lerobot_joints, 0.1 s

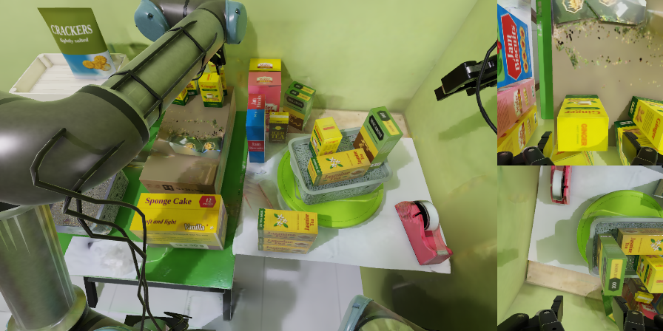R joints 63 -110 101 -99 -75 -39, 462 -313 424, 38 11 -92, -24 97 2, 57. L joints 74 -59 67 -105 -88 -14, 750 231 243, 14 0 -99, 4 100 0, 79. Camera 73 37 771, 53 6 -85, 5 -100 -4
{"right_j1.pos": 62.9, "right_j2.pos": -110.0, "right_j3.pos": 101.1, "right_j4.pos": -98.6, "right_j5.pos": -74.5, "right_j6.pos": -38.5, "right_grip.pos": 65, "left_j1.pos": 73.5, "left_j2.pos": -59.1, "left_j3.pos": 66.7, "left_j4.pos": -105.1, "left_j5.pos": -88.2, "left_j6.pos": -14.0, "left_grip.pos": 91}

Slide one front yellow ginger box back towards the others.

{"right_j1.pos": 62.9, "right_j2.pos": -110.0, "right_j3.pos": 101.1, "right_j4.pos": -98.6, "right_j5.pos": -74.5, "right_j6.pos": -38.5, "right_grip.pos": 65, "left_j1.pos": 73.8, "left_j2.pos": -61.8, "left_j3.pos": 68.0, "left_j4.pos": -103.8, "left_j5.pos": -88.3, "left_j6.pos": -13.7, "left_grip.pos": 91}
